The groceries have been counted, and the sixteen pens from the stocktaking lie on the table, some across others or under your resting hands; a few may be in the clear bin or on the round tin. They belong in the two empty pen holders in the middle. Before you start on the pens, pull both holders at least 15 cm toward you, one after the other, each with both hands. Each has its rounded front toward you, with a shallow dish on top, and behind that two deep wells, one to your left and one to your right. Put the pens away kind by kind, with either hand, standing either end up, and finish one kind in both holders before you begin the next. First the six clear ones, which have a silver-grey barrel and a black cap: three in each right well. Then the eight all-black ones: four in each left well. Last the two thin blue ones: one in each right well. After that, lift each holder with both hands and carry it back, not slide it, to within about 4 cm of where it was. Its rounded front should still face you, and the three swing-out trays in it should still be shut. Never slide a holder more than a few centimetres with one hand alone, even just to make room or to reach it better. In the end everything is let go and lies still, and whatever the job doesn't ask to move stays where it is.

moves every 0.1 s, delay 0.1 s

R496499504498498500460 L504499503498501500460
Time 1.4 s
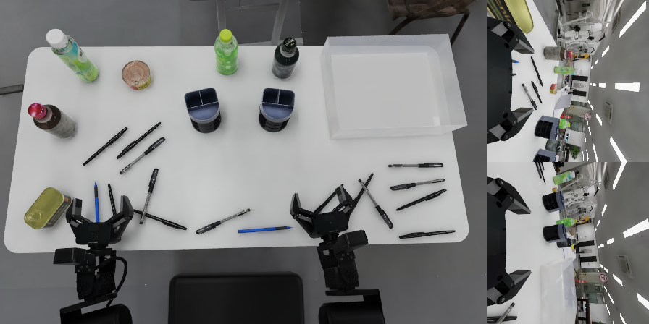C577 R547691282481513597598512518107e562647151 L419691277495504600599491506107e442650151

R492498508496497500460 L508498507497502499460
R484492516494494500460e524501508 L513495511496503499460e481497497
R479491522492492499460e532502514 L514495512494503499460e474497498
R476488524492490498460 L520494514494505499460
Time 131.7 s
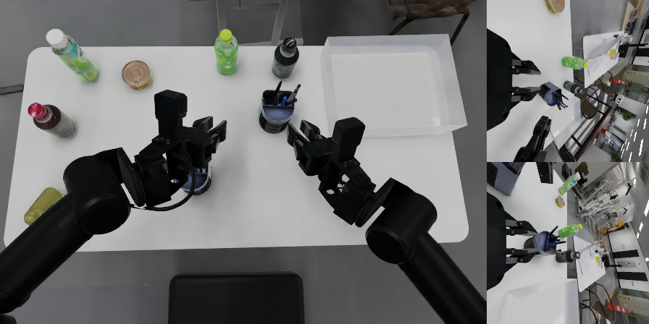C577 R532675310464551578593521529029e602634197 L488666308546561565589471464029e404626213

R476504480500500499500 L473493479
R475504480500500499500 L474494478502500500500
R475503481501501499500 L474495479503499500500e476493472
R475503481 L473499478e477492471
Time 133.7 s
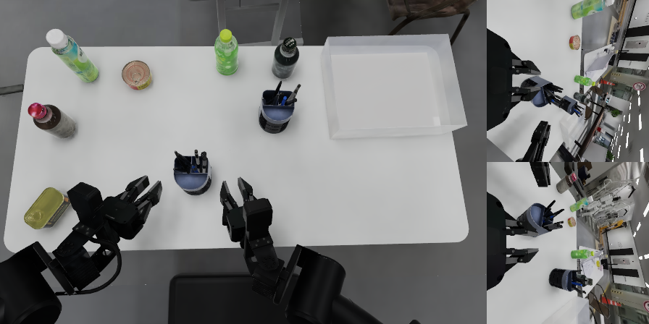C577 R496680278471549582596514525029e584647182 L453678278544551573590474464029e378611179

R493501495 L497507497
R493501494 L497508497
R495501496 L498505498
R497501498 L500502499
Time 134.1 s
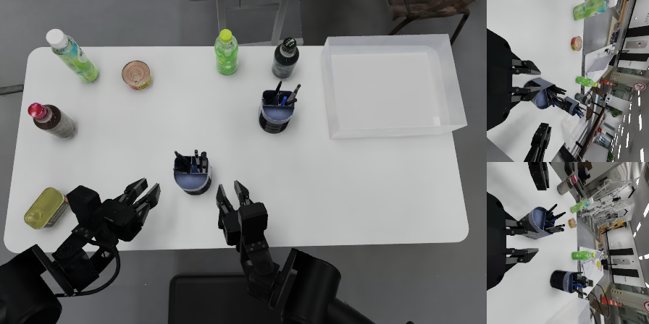C577 R495680276471549582596514525029e583647182 L452680277544551573590474464029e378611178

hold
R498500499
R498500499
hold
hold
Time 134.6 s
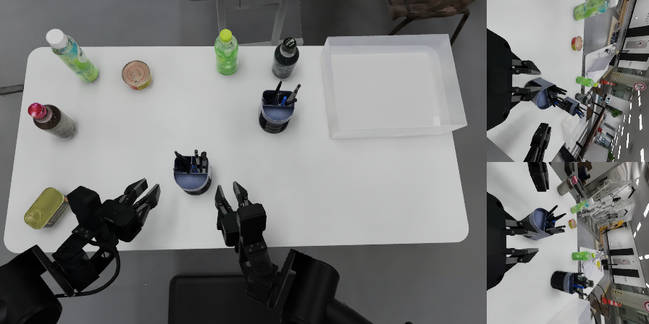C577 R494680276471549582596515525029e582647182 L452680276544552573590474464029e378612178

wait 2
R499503504500501499500 L501504504
R498507508 L502507508
R496512516 L504513516
R495516522 L506517523501501500500
R495517524500501500500 L507518525
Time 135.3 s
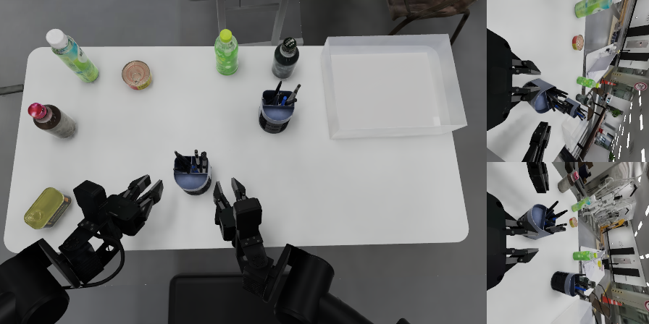C577 R493684280472550582596514524029e579648183 L453685280545552573589474463029e381616180

R495515524 L507516524
R494510519 L508511518
R493506515 L509506513
R490502508 L510502507
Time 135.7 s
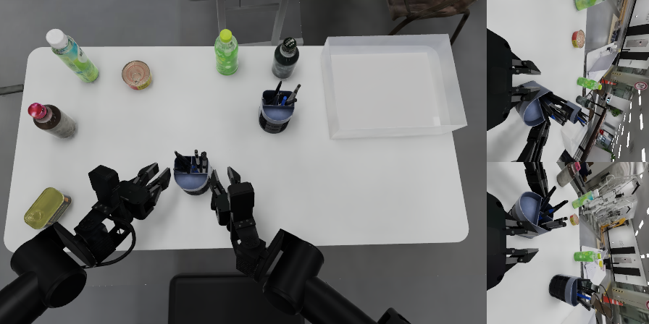C577 R490690287473550582596514524029e574649188 L455691288545551573589475463029e387624184

R489499504e496499512 L511500503
R489498502e498498512 L510500501
R490498502 L510500500
R491498500 L510499498
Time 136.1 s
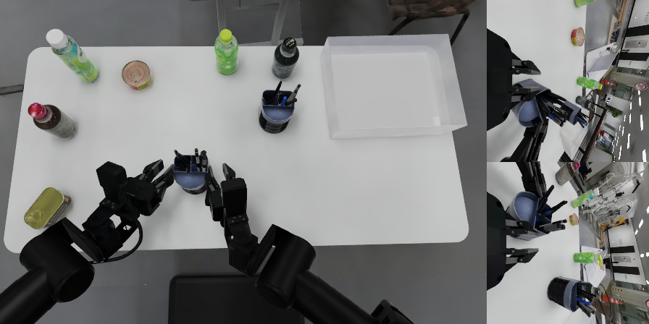C577 R487691289474550583597513522028e571649191 L458692290544551574590476464028e389626186

R491496498 L510498497
R491490497 L510491497
R491483497e506497510 L509484496
R491475499501498502500e509496512 L509477497500502498500
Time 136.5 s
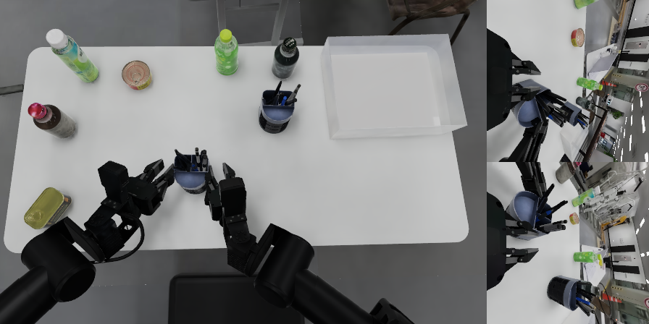C577 R488690289476551582597512521028e571648192 L458691290543552574590476464028e389626186

R491471500502498502500 L509473499500502498500
R491476499501498502500 L509478498
R491482499501498502500 L509483498501502498500
R491488499500498502500 L510490497501502498500
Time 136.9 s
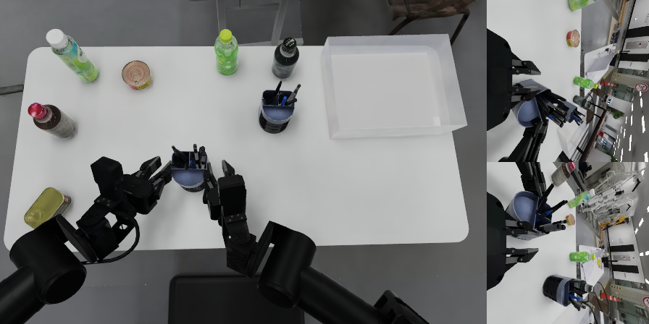C577 R487683289476550583597512521027e573647195 L458684290543552574590476464028e386622186

R492492498500498502500 L510493497500502498500
R492493498501498503500 L510495497500502498500
R492494498501498503500 L510495497500502498500
R491495498500497502500e502498504 L509496496
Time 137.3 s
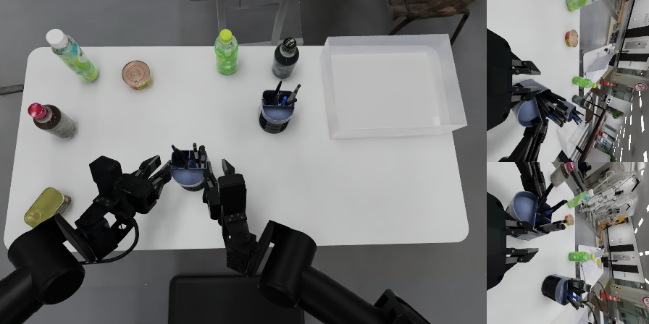C577 R487682290476550583597512521027e574647196 L458682291543552574590476464027e386622186

R491495498500497502500e502498505 L509496496
R491494498 L510496497
R492495497 L510496497500502498500
R492495498 L510496496500502498500
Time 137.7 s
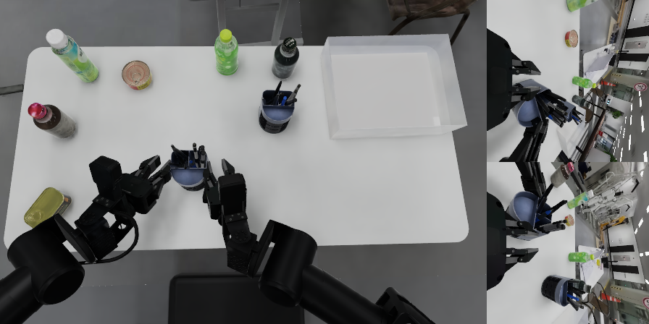C577 R487682290475550583597512521027e574647197 L458682291543552574590476464027e386622186

R492495498 L510496496500502498500
R492495498 L510496496500502498500
R492495498 L510496496500502498500
R492495498 L510496497500502498500
R492495504500498502500 L510496502
R493495510500497502500 L511496507500501498500
R495495522501495502500 L513496518500499497500
R497494530501495502500 L515496526500498497500
R498493535501495501500 L516494531500498498500
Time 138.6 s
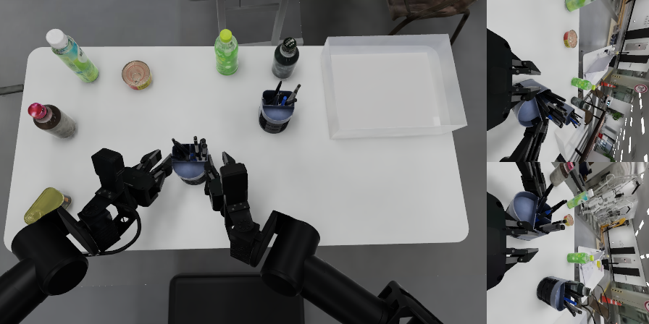C577 R488683294473551582596513524027e574646199 L458683294542552574591476466027e388623188

R497492536501495502500 L515493532501498498500
R497492536500494502500 L514493532501497498500
R497493535500494502500e497487529 L515495532501497498500
R497493536501495502500 L515494532501498498500
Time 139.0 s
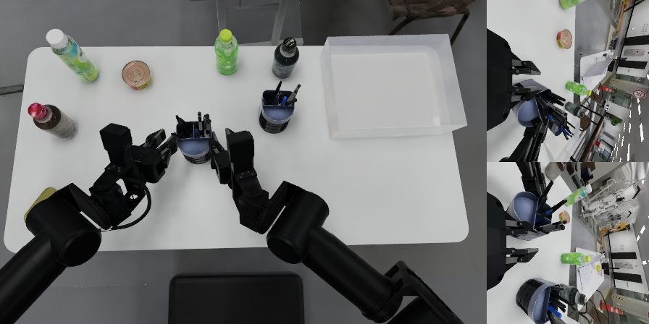C577 R490682310468551580595513529027e573642209 L460683309537552577593476472027e396628197

R497493536501495501500 L515494532500498498500
R497494535501495501500 L514494532500498498500
R497493535501495501500 L514494532501498498500
R496500527500496501500 L514501526e525507516
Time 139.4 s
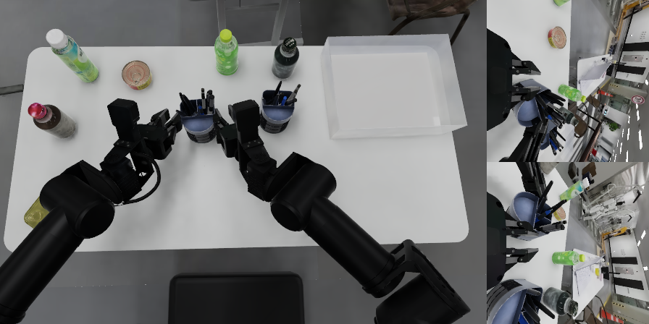C577 R491683323464551579593513534027e571637218 L462683320533553578594476476027e403631205

R495506521500497502500 L513507520501499498500e524508512
R493511512501497502500 L511512511
R492512506e491494509 L510513506
R491510501e494495507 L509510502
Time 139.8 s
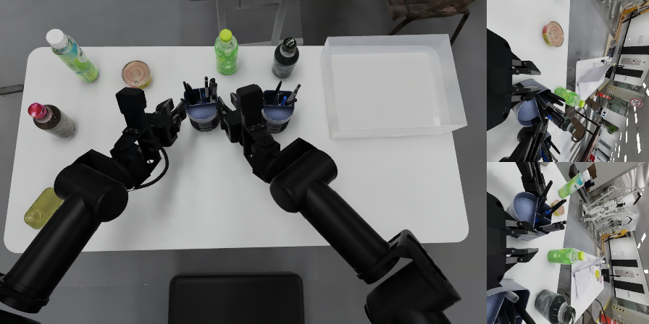C577 R492687333462550578592513537027e566634224 L463688329531552580595476479027e411633210

R491506500 L509507500
R491502499 L508503500
R491502498 L508503500
R491500498 L508502499
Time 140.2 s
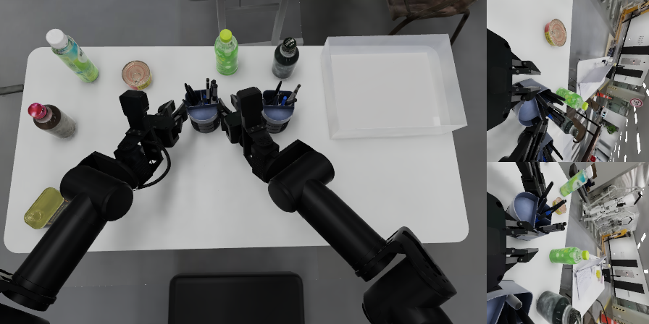C577 R492691334462550578592513537027e564633225 L463691330531552580595475479027e414634211

R492499497 L507500498
R496498497 L503499498
R500498498e508496504 L499499497
R505496498e513495504 L494497496
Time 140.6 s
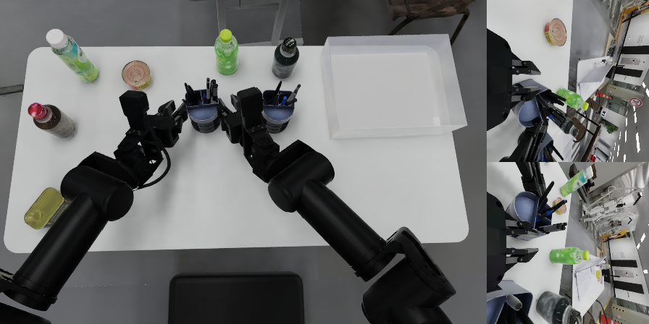C577 R492691333461550578592514537028e565633225 L463692330532551580594475478028e413634211

R510493499 L490495495
R512482494 L490484489
R512473487 L492473483
R509465483 L494465480
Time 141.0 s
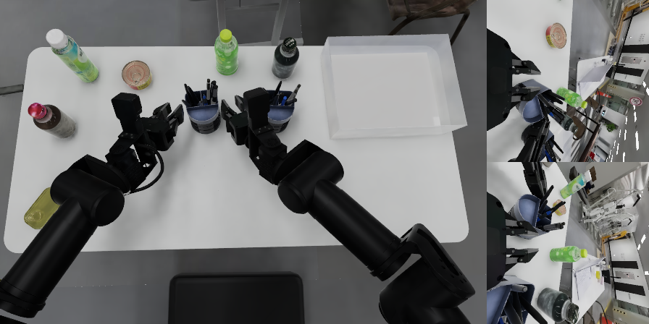C577 R495687331460550577591514538028e572632225 L461687326533551579594474477028e408633208

R509462481 L495464479
R513470484501499500540 L494472481502501502540
R518479487501499500540 L492481483504502503540
R530479483502500499540 L486480476506504505540
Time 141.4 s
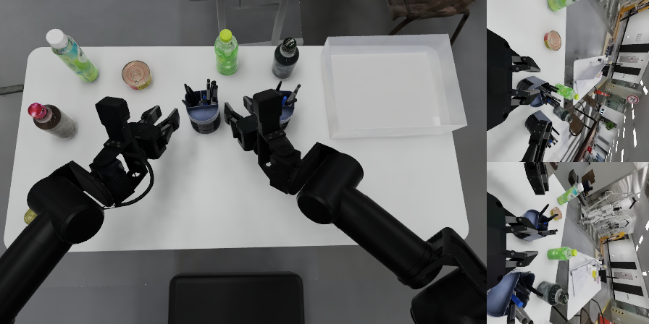C577 R500674324459549577591514539049e585630222 L460675318534550580594476476050e398629201

R537472479503500499540 L483472469508505506540
R534477481503500498535 L482472469508505506535e470481472
R527483484503499498522 L485477472506505506521e475481475
R520487486502499499508 L487481476505504505508
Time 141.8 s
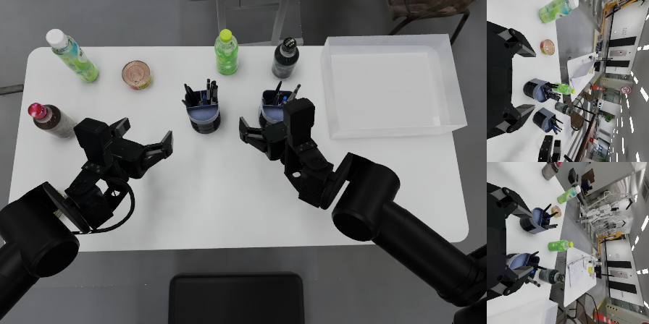C577 R512665317460547579591510540101e599627215 L454664307535544582594486467101e388622192

R521492488e518496483 L487479477506504505500
R521495488502500499500e517497482 L487479475506504505500
R520499488502500499500 L488481477505504504500
R522500486503499499500 L490485480504503504500
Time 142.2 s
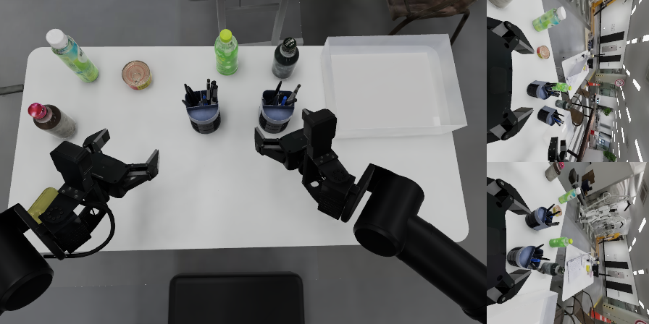C577 R521662313460545580591508540106e607624209 L450655298537539584592495461106e380613184

R527500483503499499500 L491487483504503504500
R531501481502499498500 L495493490502501502500
R530500481503499498500 L498499496
R530496481503500499500
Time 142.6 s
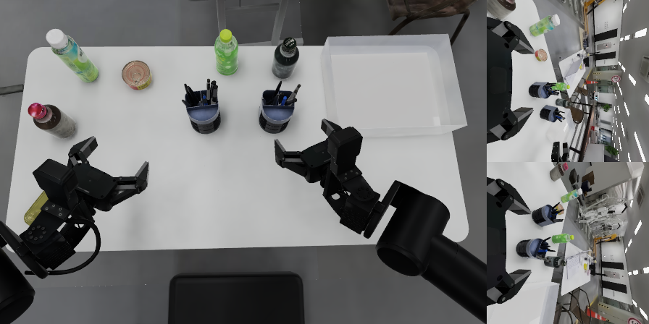C577 R530662307460543581591506542106e614620203 L447651293538537585591500459106e376605181

R530494479502500499500
R520494486
R518491489501499499500
R518486488502499499500
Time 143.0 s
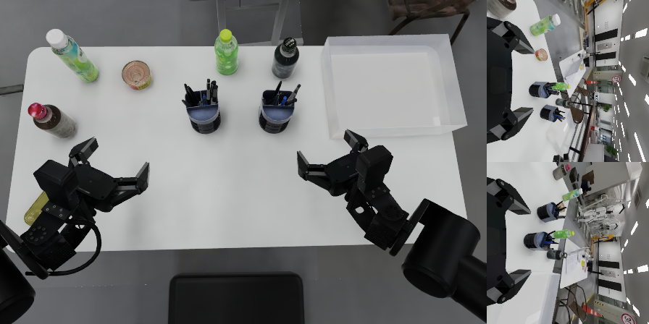C577 R541659300460540583591503542106e623612195 L447651292538537585591500459106e376605181

R519486489
R514490490
R511491493501499499500
R509492494
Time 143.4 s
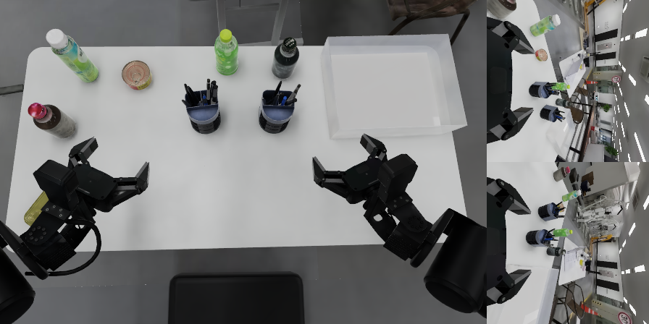C577 R548655297460539583591501542106e627605191 L447651292538537585591500459106e375605181

R507493495
R506494496
R505495496
R505495496
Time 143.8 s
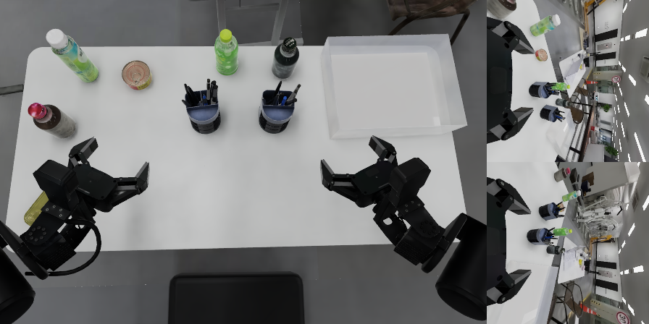C577 R551653295460538583590500543106e630600190 L447651292538537585591500459106e375605181

R505495496501500500500
R504495497
R502498498
hold
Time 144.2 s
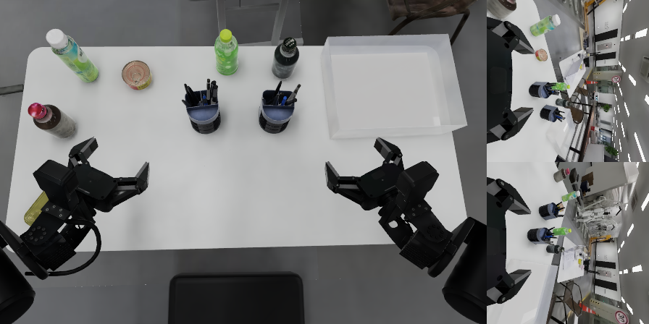C577 R553651294460538584590500543106e631597189 L447651292538537585591500459106e375605181

hold
hold
hold
hold
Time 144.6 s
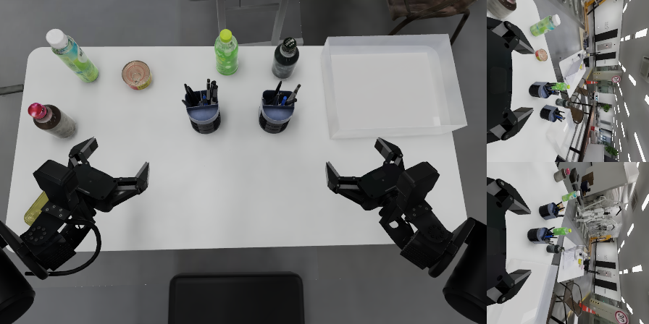C577 R553651294461538584590500543106e631597189 L447651292538537585591500459106e375605181

hold
hold
hold
hold
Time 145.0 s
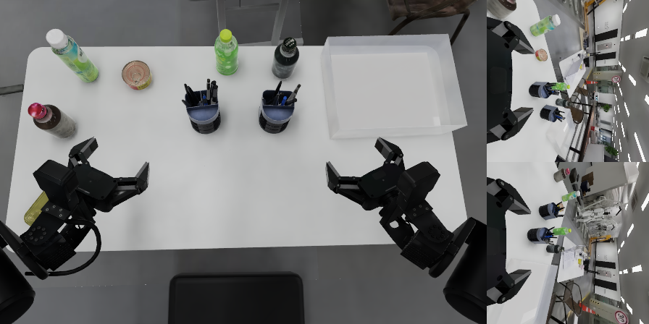C577 R553651294461538584590500543106e631597189 L447651292538537585591500459106e375605181

hold
hold
hold
hold
